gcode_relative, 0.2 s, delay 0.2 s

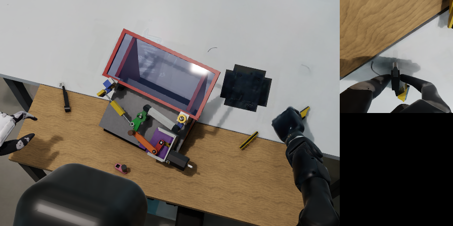R 603 -311 13, 40 -27 -88, 59 81 1, 11, tips 1 93 167, 1 129 179, -12 97 120, -32 101 120, -51 103 119. L 313 324 216, 53 -51 -68, 82 8 57, 34, tips -13 107 156, -14 163 161, 5 116 106, 20 117 104, 41 119 105. Camera -16 -147 1315, 39 13 -91, 31 -95 0

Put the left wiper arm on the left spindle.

T1 G91 G1 X0.1 Y0.5 Z-0.2 A0.0 B0.0 C0.0 S0.0
T2 G91 G1 X0.0 Y0.0 Z0.0 A0.0 B0.0 C0.0 S39.6
